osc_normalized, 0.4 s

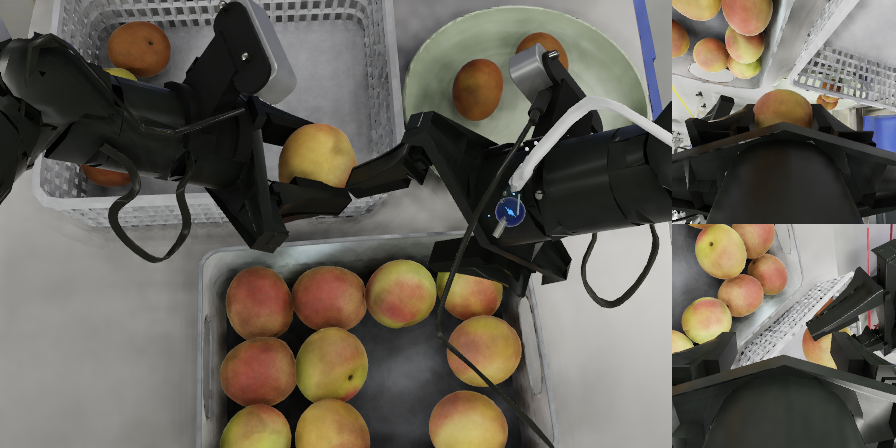R 310 -36 154, 20 71 -68, 26 63 73, 79. L 357 31 147, 20 -73 -65, 93 35 -10, 50. Camera 3 1 726, 47 2 -88, 1 -100 -2

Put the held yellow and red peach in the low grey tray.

[0.063, -0.027, 0.069, 0.097, -0.113, 0.066, -0.88, -0.074, -0.066, 0.016, -0.141, 0.051, 0.025, -0.09]
